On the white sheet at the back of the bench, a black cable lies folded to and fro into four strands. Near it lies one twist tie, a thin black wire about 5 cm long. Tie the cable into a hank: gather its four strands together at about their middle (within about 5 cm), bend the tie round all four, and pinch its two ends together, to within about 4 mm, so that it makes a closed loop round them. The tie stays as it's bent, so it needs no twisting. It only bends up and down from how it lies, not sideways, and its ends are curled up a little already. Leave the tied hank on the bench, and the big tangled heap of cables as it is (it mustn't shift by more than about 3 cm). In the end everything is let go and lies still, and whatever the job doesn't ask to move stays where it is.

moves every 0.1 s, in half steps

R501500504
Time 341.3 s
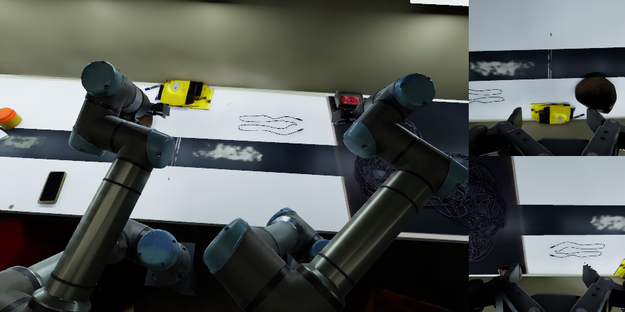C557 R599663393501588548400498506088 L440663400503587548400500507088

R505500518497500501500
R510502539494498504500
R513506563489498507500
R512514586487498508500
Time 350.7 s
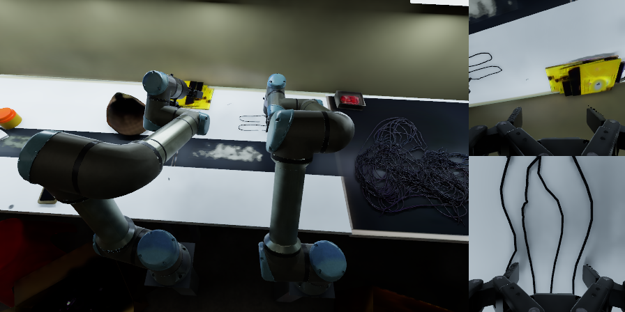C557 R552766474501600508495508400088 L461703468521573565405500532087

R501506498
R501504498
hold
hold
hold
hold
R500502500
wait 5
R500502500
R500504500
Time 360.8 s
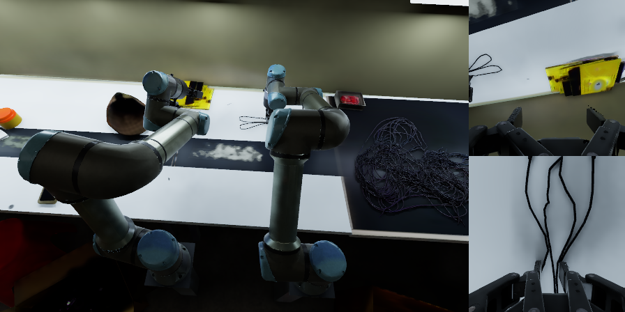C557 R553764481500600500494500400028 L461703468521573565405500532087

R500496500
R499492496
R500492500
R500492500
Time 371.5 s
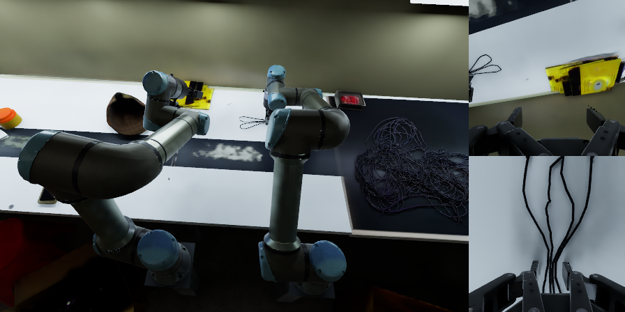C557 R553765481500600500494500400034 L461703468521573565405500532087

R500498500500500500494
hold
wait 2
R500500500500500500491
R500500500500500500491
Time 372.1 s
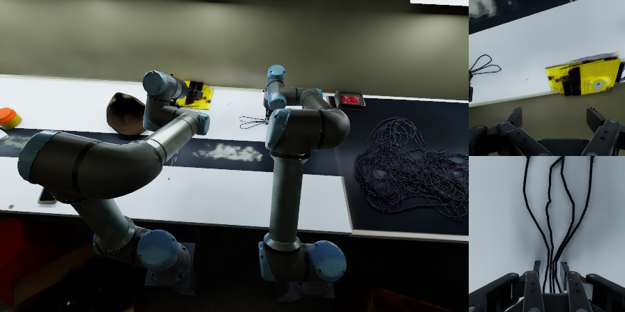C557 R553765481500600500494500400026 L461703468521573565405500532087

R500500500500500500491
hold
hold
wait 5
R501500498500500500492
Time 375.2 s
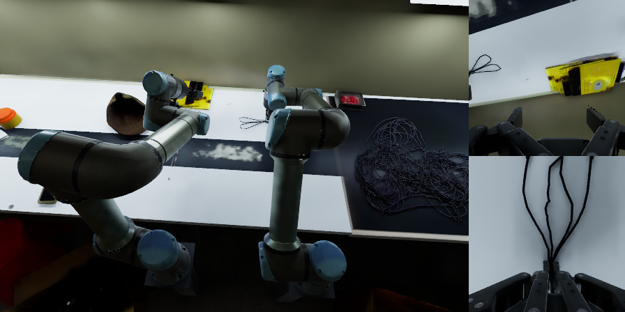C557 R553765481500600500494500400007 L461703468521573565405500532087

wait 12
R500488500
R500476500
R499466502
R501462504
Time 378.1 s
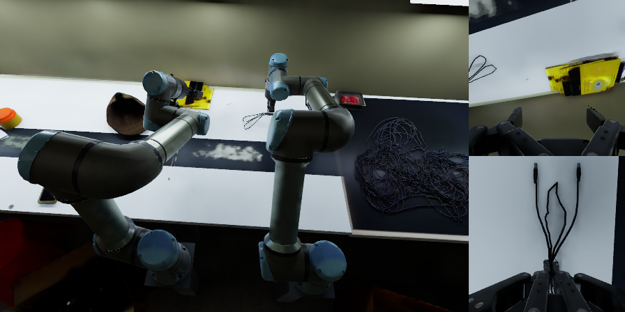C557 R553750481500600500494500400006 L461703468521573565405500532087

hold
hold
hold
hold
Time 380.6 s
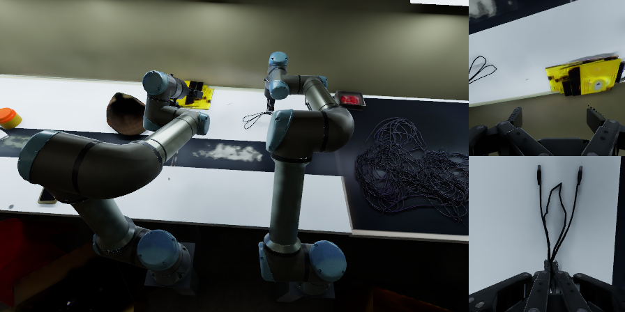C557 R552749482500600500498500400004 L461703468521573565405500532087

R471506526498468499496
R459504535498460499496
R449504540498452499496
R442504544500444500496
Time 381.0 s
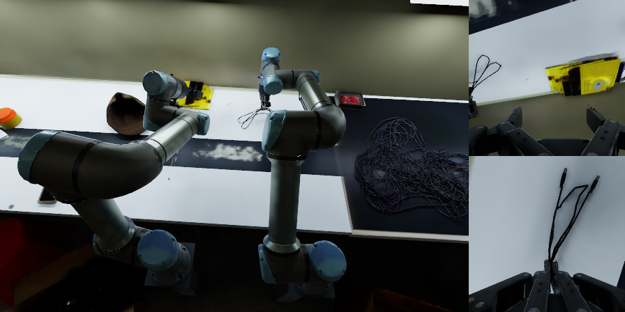C557 R544748489500600500523500403004 L461703468521573565405500532087

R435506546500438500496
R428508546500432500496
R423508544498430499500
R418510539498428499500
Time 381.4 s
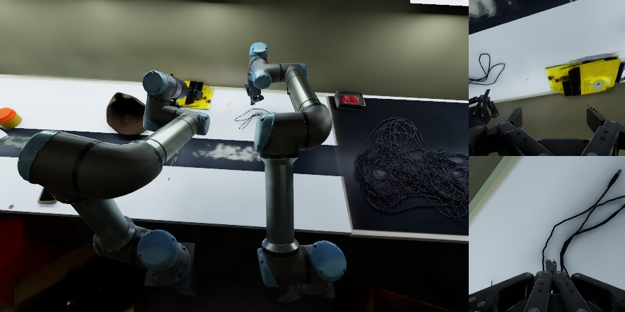C557 R531748497500600500561500421000 L461703468521573565405500532087

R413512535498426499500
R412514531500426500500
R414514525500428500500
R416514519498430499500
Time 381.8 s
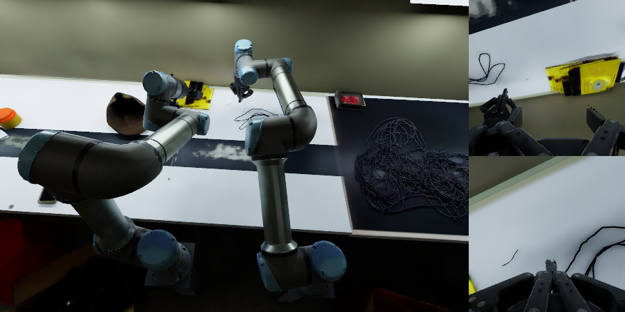C557 R515749503500600500590500456000 L461703468521573565405500532087

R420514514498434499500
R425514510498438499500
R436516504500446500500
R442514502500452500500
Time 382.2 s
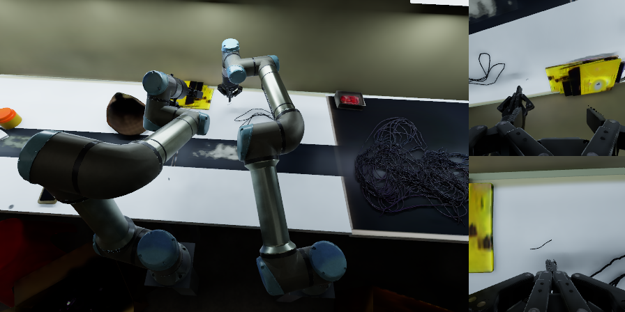C557 R502751504500600500600500492000 L461703468521573565405500532087

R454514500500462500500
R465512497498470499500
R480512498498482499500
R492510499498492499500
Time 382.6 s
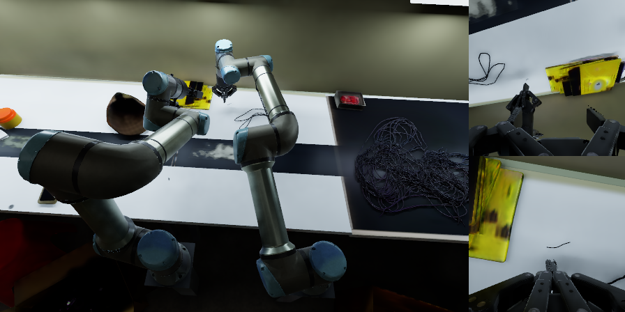C557 R496752504500600500600500509000 L461703468521573565405500532087

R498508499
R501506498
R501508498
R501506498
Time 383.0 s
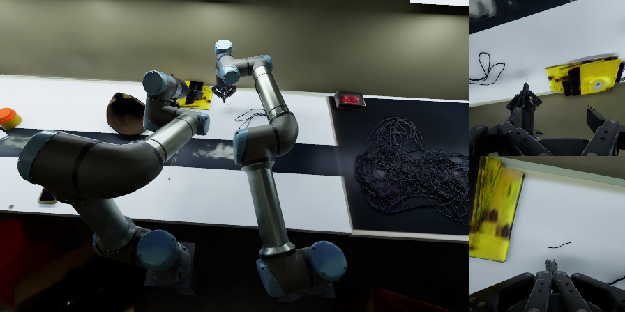C557 R496752504500600500600500510000 L461703468521573565405500532087

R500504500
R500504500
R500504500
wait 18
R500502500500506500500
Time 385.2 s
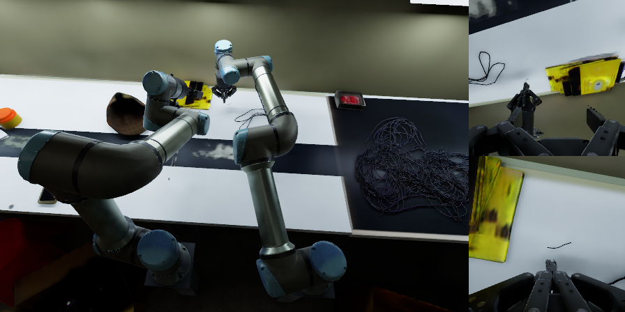C557 R496752504500600500600500509000 L461703468521573565405500532087

R499504502500514500500
R499506502502524501500
R499506504502530501500
R499506504502538501500
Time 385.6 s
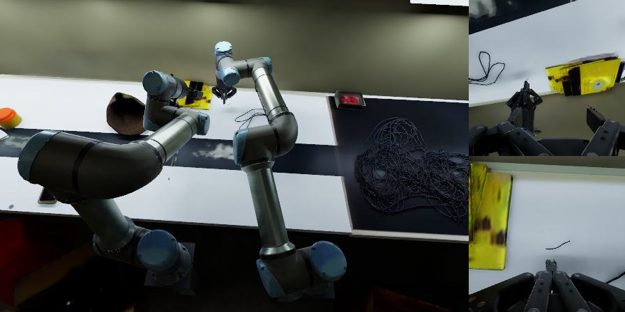C557 R496754505500600500600500494000 L461703468521573565405500532087

R498500508502542501500
R496510505500548500500
R496510507502552501500
R496510507502556501500
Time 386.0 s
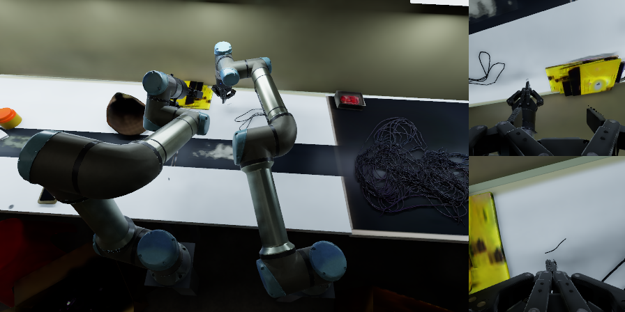C557 R495755506500600501593500464000 L461703468521573565405500532087

R498512508502558501500
R497508510502560501500
R496512507502562501500
R496510507501562503500
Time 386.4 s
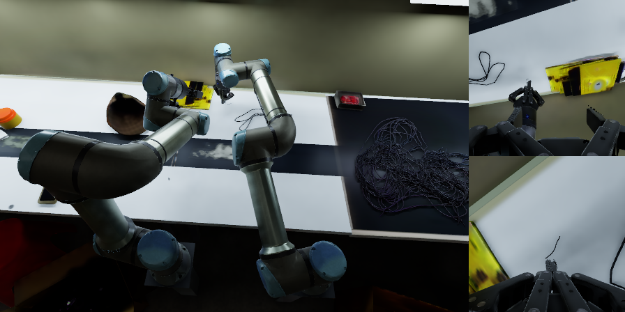C557 R495757507501600502573501432000 L461703468521573565405500532087

R496510507501560503500
R498514508501560503500
R498512508502558501500
R498510508502556501500
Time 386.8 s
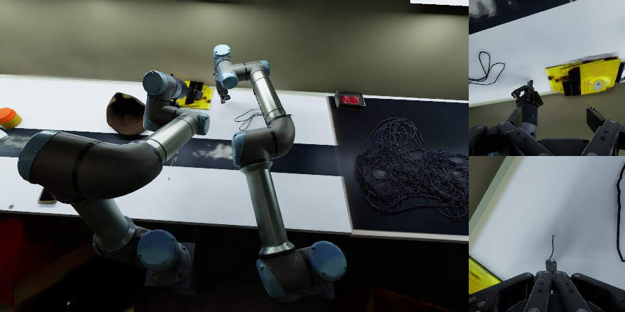C557 R494759508500600503543502410000 L461703468521573565405500532087

R496510505501552503500
R498508506501548503500
R498508506501542503500
R498504506502534501500
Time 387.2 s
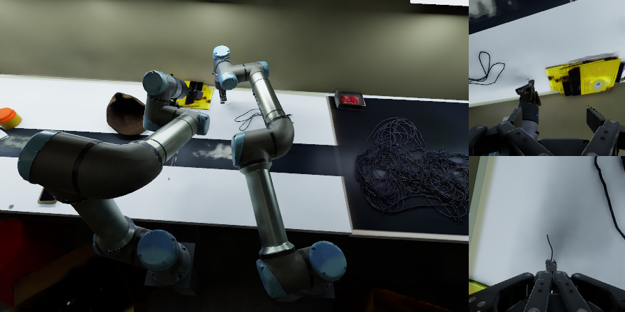C557 R494760509500600503515503401000 L461703468521573565405500532087

R499506504502528501500
R499504504502522501500
R499504502499514502500
hold
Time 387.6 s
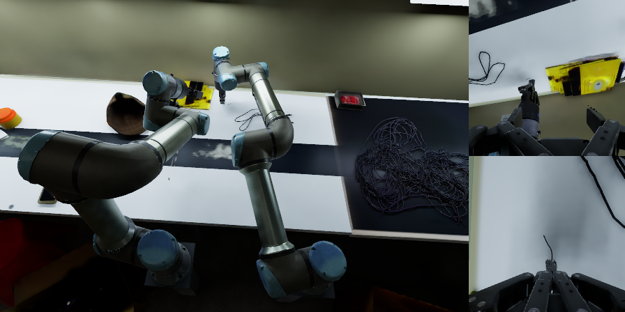C557 R493761510500600504503504400000 L461703468521573565405500532087

hold
hold
hold
hold
R502502501500500500516
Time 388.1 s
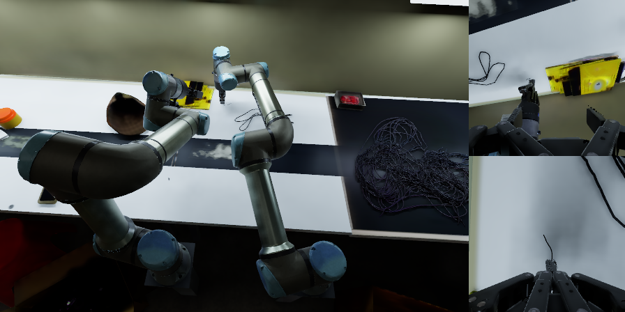C557 R493761510500600504503504400000 L461703468521573565405500532087

R500504500500500500516
R500504500500500500516
R500504500
R501504498
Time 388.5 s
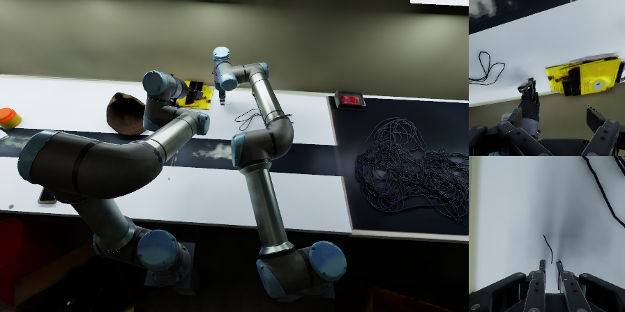C557 R493762510500600504503504400016 L461703468521573565405500532087

R501506498
R500504500
hold
R499496502
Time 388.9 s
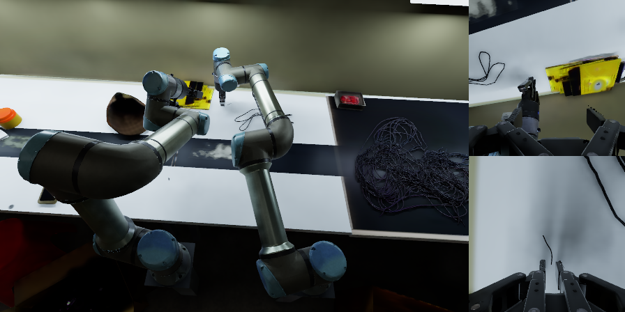C557 R493763510500600504503504400016 L461703468521573565405500532087

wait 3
R500502500
R500504500
R500506500
R501508498
R501508498
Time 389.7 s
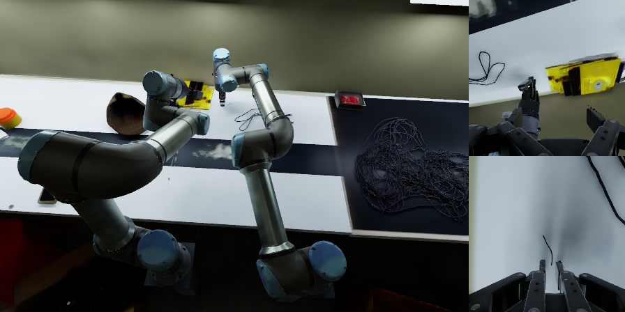C557 R493764510500600504503504400016 L461703468521573565405500532087

R501506498
R500500500
hold
hold
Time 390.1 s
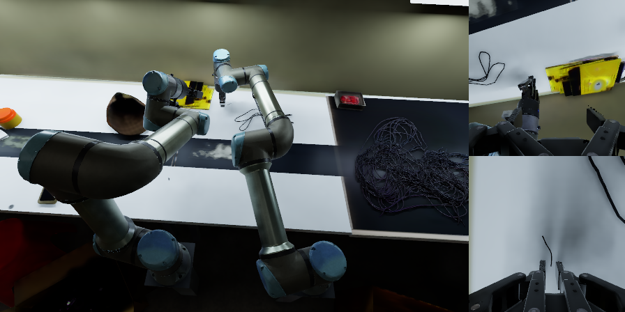C557 R493764510500600504503504400016 L461703468521573565405500532087

hold
hold
hold
R500502500
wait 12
R500502500500500500494
R500502500500500500494
R500502500500500500488
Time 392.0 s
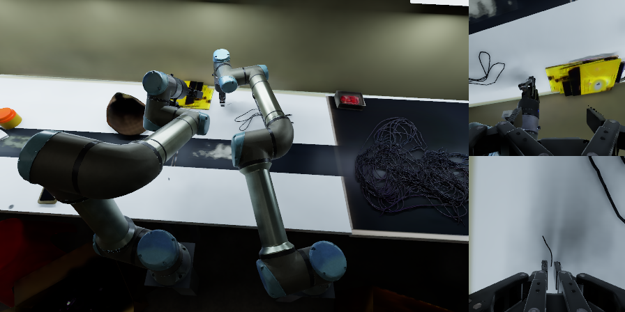C557 R493764510500600504503504400011 L461703468521573565405500532087

R501498498500500500493
R500498500500500500490
R501496498500500500495
R501496498
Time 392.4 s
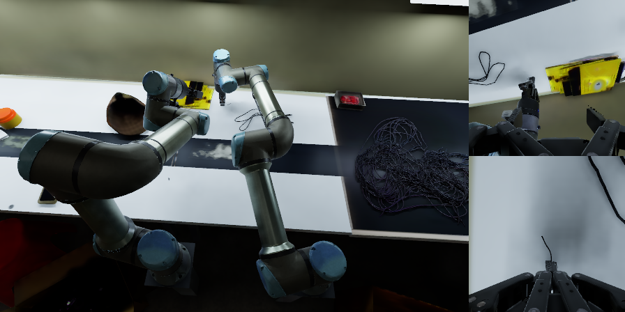C557 R493765509500600504503504400001 L461703468521573565405500532087

R500496500
R500496500
R500496500
hold
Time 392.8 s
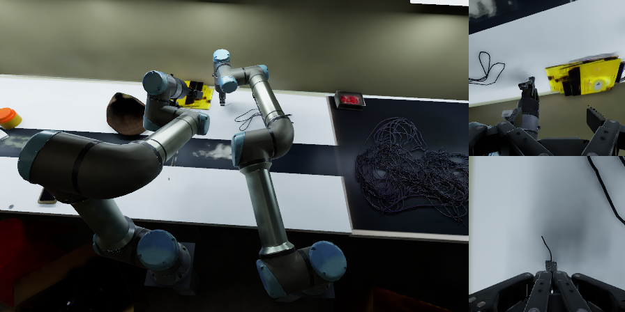C557 R493765509500600504503504400001 L461703468521573565405500532087

R499496502
R499496502
R499496502
hold
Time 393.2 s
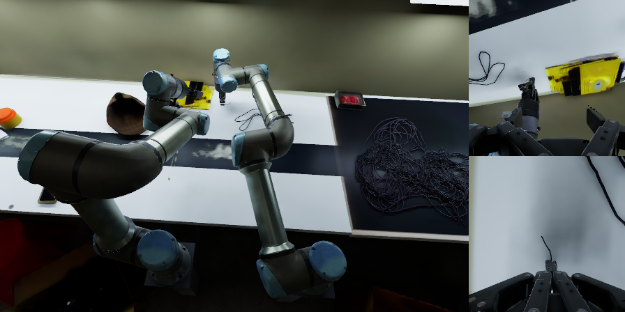C557 R493764509500600504503504400001 L461703468521573565405500532087

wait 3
R501492498
R501482496
R502474494
R502468494
R501478496
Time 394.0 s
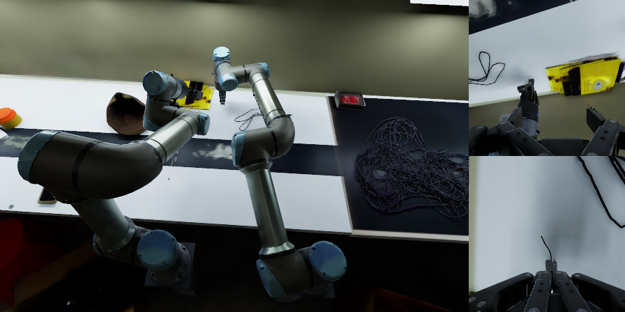C557 R494761508500600504503504400001 L461703468521573565405500532087

R501488498
R502494501
R502494501
R500494500
R500494500
R499496502
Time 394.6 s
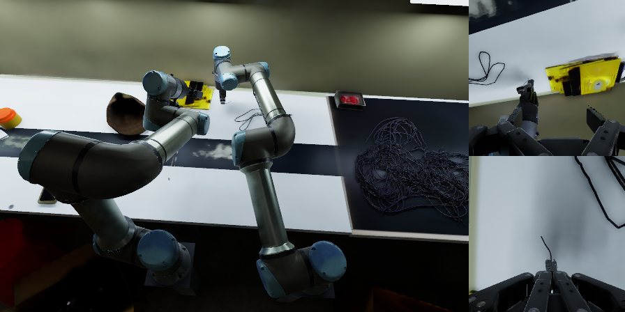C557 R494760508500600504503504400001 L461703468521573565405500532087

hold
hold
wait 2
R503502499
R509502499500494500500
